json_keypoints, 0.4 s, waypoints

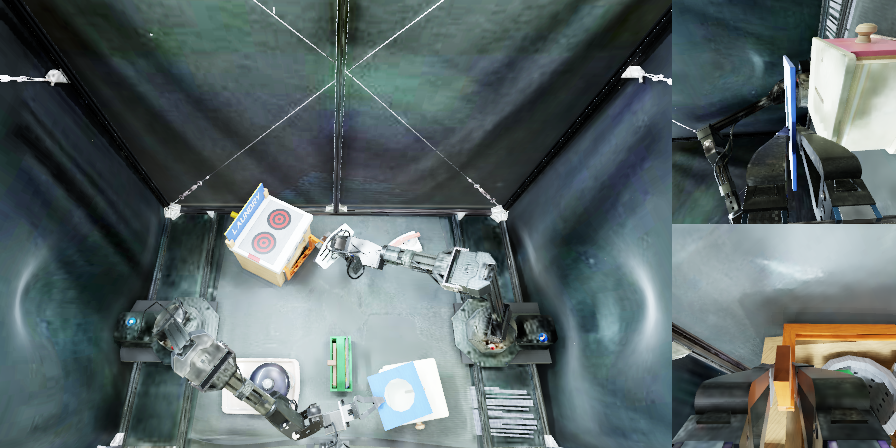R 268 53 91, 37 41 -83, -80 60 -6, 11. L -198 -114 164, 24 -97 -1, 0 1 -100, 4. Camera -219 12 1231, 44 -1 -90, 1 -100 1
{"right": {"points": [223.2, 3.2, 190.5, 280.1, 43.3, 91.5, 255.1, 62.2, 89.7]}, "left": {"points": [-226.0, 2.3, 164.6, -197.7, -114.2, 152.0, -197.7, -114.4, 175.8]}}

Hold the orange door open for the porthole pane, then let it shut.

{"right": {"points": [179.6, -10.1, 207.1, 241.9, 22.9, 109.2, 225.8, 43.6, 109.4]}, "left": {"points": [-175.3, 58.8, 268.3, -169.6, -60.6, 254.1, -166.5, -61.1, 273.9]}}
